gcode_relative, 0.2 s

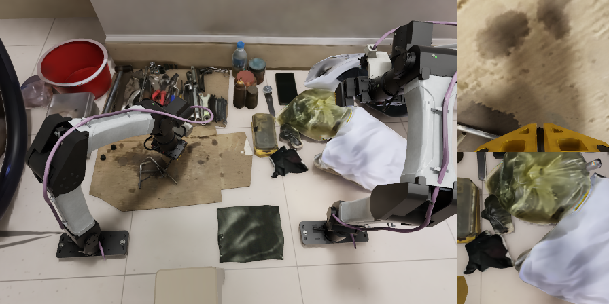R 274 -397 314, 46 3 -89, 3 -100 -2, 94. L 271 129 63, 10 -2 -99, -51 -86 -3, 4. Camera -180 -24 863, 49 -3 -87, -5 -100 1

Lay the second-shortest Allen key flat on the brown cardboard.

T2 G91 G1 X-8.9 Y-24.0 Z-0.9 A2.4 B1.2 C-17.3 S1.6
